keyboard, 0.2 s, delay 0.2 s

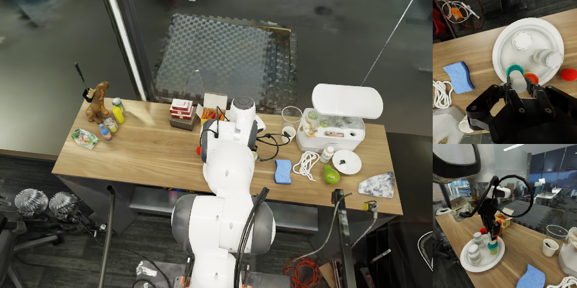R 96 1082 613, 3 100 -1, -94 3 34, 32. Camera 1198, 0 85 52, 100 0 0

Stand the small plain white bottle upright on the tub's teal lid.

> f6 x32
